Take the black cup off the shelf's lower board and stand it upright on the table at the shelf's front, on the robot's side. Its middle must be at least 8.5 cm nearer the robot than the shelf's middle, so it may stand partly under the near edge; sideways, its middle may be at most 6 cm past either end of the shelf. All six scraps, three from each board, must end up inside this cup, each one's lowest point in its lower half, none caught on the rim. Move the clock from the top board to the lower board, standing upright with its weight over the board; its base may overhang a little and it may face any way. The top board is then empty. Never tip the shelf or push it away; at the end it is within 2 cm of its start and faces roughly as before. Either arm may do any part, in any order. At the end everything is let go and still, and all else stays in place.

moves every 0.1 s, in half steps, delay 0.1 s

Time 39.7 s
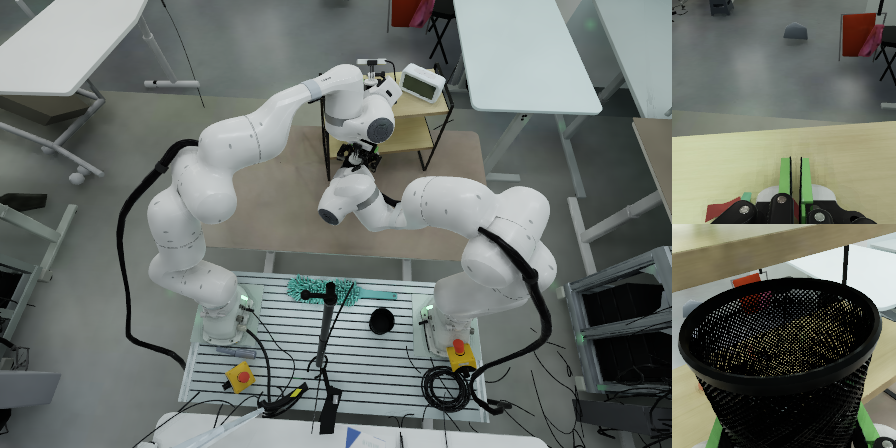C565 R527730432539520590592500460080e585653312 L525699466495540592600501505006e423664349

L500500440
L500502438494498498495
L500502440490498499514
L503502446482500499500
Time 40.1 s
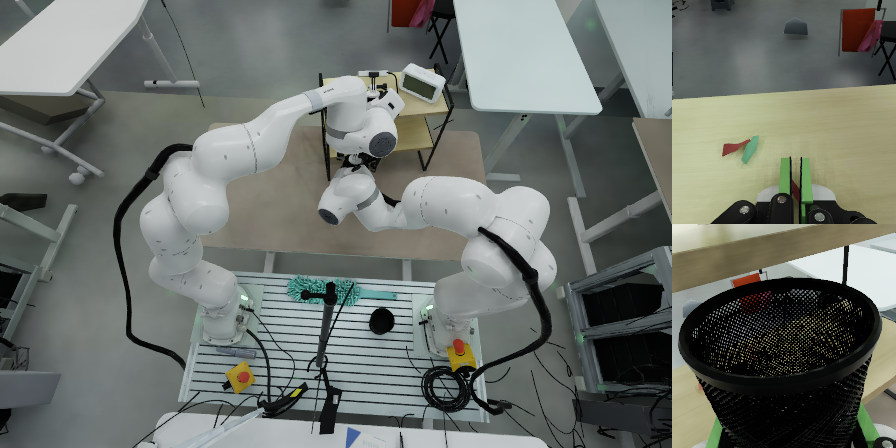C565 R527730432539520590592500460080e585653312 L525699454495542591600500505005e421661343

L503504446476500500500
L501498450476500500493
L499500454478498499486
L501500458482498499489
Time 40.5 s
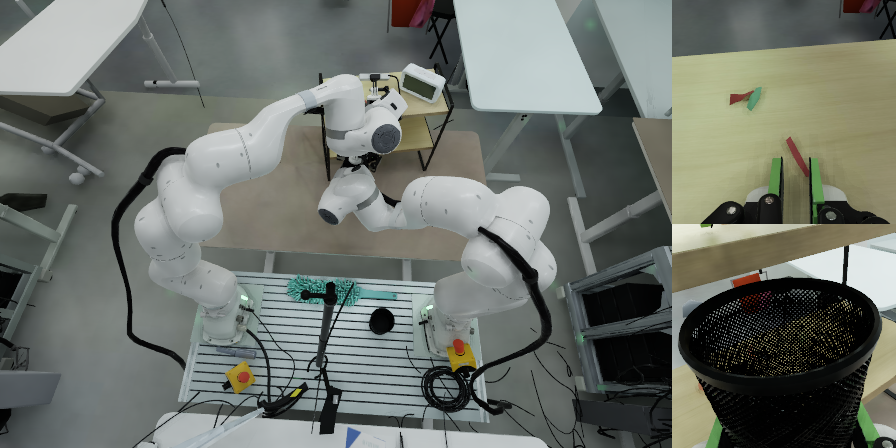C565 R527730432539520590592500460080e585653312 L526700443496556583600500505012e420658338

L502500462484500499500
L502498462484500499500
L500500462484500499500
L502494464484500499500
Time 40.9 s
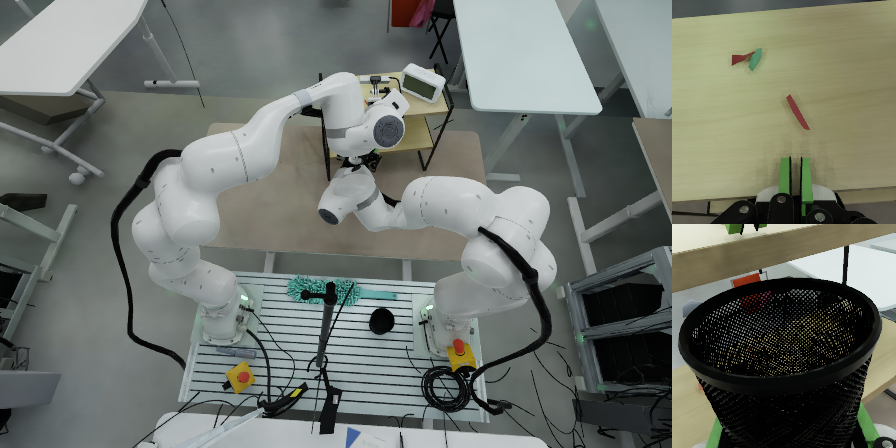C565 R527730432539520590592500460080e585653312 L526700434496566575600500505006e419657335

L502490466486500501494
L495478488496494500514
L492472506506488500500
L490482535518482503500
